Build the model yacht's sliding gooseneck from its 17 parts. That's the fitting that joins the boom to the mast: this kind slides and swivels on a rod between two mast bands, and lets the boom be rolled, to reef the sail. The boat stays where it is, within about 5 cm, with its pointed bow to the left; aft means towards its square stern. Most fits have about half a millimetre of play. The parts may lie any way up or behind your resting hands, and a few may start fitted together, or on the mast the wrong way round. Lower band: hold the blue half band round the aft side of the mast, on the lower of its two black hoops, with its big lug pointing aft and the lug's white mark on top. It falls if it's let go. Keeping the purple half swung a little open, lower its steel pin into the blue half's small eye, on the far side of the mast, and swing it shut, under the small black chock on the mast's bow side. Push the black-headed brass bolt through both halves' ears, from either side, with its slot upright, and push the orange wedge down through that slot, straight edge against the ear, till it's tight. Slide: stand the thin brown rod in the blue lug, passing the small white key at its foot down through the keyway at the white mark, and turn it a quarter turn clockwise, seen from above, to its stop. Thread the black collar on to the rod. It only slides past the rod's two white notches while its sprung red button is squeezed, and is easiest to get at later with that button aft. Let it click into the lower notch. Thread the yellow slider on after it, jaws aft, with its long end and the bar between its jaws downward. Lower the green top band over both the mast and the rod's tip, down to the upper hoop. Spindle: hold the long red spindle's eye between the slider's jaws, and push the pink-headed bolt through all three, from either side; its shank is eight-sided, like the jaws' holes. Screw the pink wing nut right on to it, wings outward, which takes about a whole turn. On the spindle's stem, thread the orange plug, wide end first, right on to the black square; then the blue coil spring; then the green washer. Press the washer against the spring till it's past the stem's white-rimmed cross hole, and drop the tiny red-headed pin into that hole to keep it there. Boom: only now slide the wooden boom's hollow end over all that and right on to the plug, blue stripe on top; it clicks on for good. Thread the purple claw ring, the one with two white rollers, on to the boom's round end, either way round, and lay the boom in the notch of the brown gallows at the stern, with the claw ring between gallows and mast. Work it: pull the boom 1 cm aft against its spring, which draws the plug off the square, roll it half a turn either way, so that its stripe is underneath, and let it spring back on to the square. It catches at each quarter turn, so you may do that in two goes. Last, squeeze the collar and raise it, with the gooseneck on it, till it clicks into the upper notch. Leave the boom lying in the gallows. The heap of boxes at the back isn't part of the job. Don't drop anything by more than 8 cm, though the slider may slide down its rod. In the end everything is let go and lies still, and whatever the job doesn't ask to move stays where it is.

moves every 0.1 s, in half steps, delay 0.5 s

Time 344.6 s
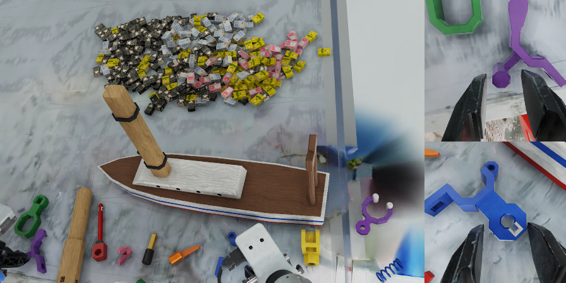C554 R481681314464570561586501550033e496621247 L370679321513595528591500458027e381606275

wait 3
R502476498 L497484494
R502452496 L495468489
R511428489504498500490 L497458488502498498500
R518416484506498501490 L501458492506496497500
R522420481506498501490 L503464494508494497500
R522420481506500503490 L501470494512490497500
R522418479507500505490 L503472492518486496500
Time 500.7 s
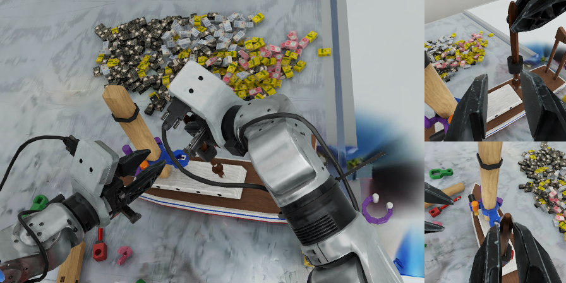C554 R466617341431551551557495582010e513606278 L456621332563527573574508433026e391617271

R481474494505494511490 L513500490497502494500
R481476494505496509490 L515500490497502494500
R485478496505496507490 L513498490497502494500
R490478497507498505490 L513498490498504496500
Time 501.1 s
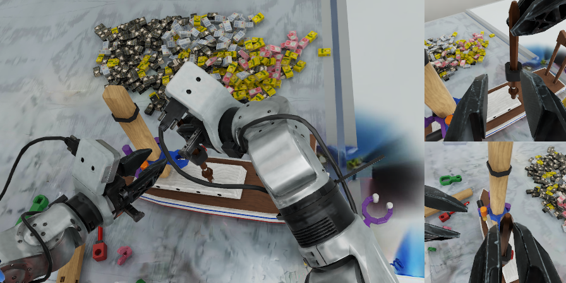C554 R464616339427548548555499584010e512606278 L457621332562527574575505435026e392618271

R490480499507498505490 L511498489
R492480501507498505490 L511498491
R492482501507498505490 L509500491
R492482501507498505490 L509500491
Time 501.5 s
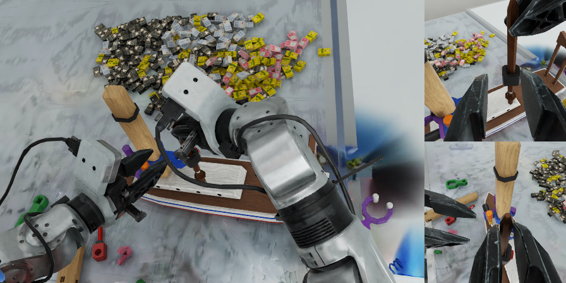C554 R462615338424546546553502585010e512607278 L457621332562527574576504435026e392617272

R492482501507498505490 L509500491
R492482501507498505490 L509500491
R492482501506500503490 L509500491
R492482501506500503490 L509500491
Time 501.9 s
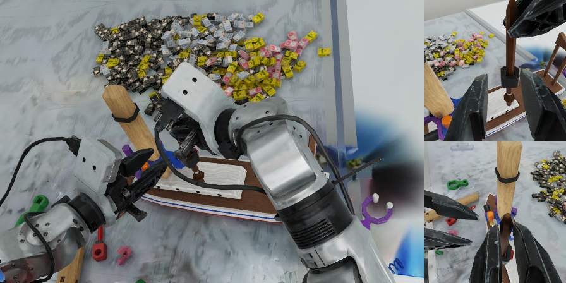C554 R462615338424546546553502585010e512607278 L457621332562527574576503435026e392617272

R492482501506498503490 L509500491
R492480501507498505490 L509498491
R490480501507498505490 L505498493
R492480501507498505490 L504498496
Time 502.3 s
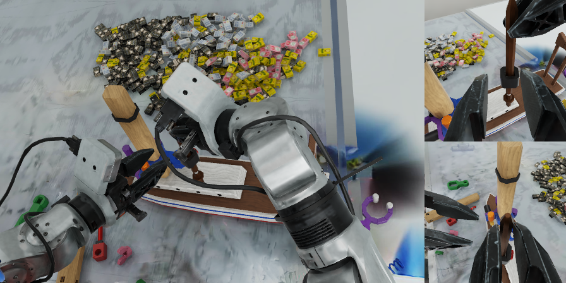C554 R462615338424546546553502585010e512607278 L457621332562527574576503435026e392617272

R492480501507498505490 L504498496
R492480501507498505490 L504498496
R492482503506500503490 L504498496
R492482503506500503490 L504498496
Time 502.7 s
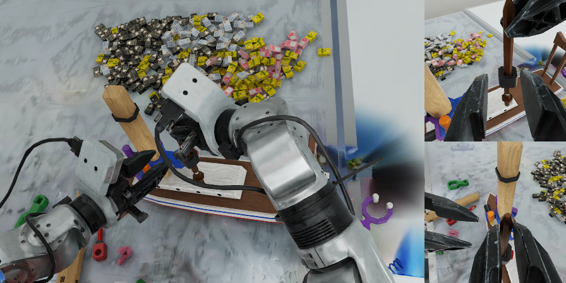C554 R462615338424546546553502585010e512607278 L458621331563527573576503435026e392617272

R494484501506498503490 L504498496
R494484501506498503490
R494484501506498503490
R494486501
R494488501
R494488501
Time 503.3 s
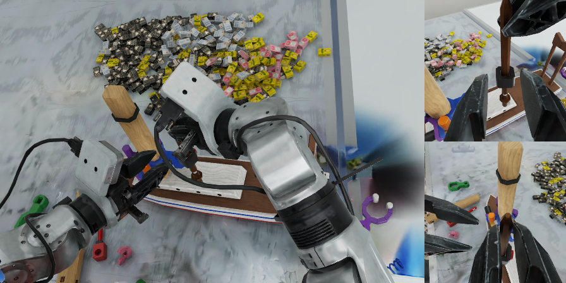C554 R461614338423545546553502585010e511607278 L458621331563526573575503434026e392617272

R494488501
R494488501
R494488501
R496490500
R496490500
R496490500 L502502504500500498508
R496490500 L505504505498500498508
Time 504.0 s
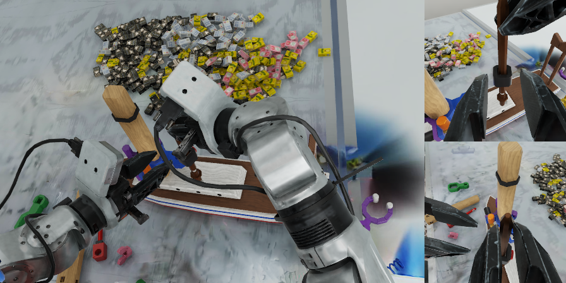C554 R461614338423544546552502585010e511607278 L458621331563526573575502434026e392617272

R496490500 L505506509498498500505
R496490500 L505506511
R496490500 L505508511498498500500
R496490500 L505508511
R498492500 L505506511498498500500
